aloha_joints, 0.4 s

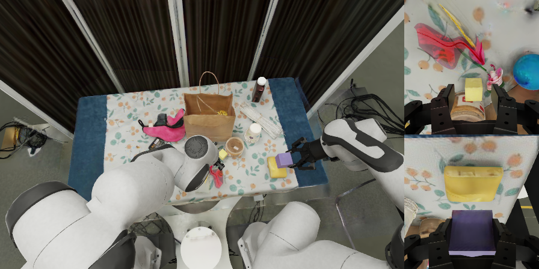R joints 48 -30 -96 -147 -3 123 5, 294 -416 120, -1 61 -79, -100 0 1, 45. L joints -39 3 -7 -152 -6 170 146, 337 -98 114, 16 -20 -97, 79 62 1, 45. Camera 61 -36 1045, 39 -3 -92, -11 -99 -2
[-0.679, 0.057, -0.128, -2.659, -0.099, 2.975, 2.552, 0.53, 0.832, -0.515, -1.670, -2.573, -0.053, 2.142, 0.095, 0.53]

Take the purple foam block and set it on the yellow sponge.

[-0.678, 0.080, -0.132, -2.656, -0.123, 2.997, 2.577, 0.53, 0.832, -0.515, -1.670, -2.573, -0.053, 2.142, 0.097, 0.35]
